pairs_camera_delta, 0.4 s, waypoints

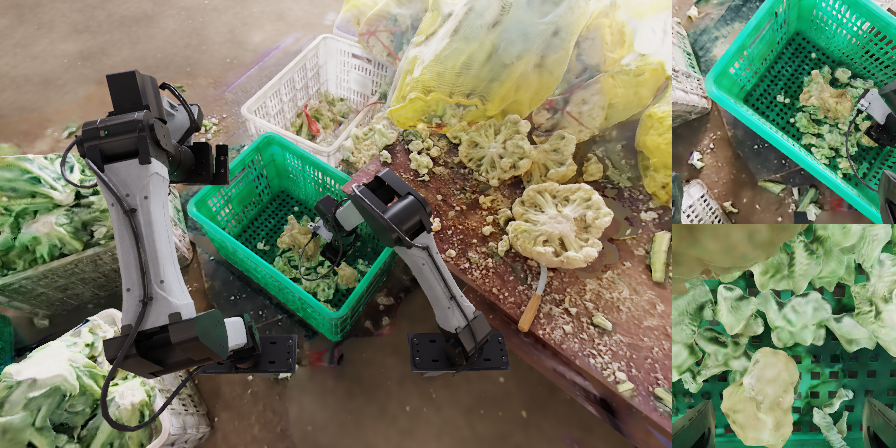R 10 88 1101, -8 42 90, 60 -70 38, 74. L -252 -97 662, -1 -1 100, 100 -2 1, 98. Camera 835, -2 -47 -88

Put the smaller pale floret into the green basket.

R: position x=+3 y=-84 z=-147 rotation rx=+1.9 ry=-2.0 rz=+1.1 grip=+1 | L: position x=+0 y=+0 z=+0
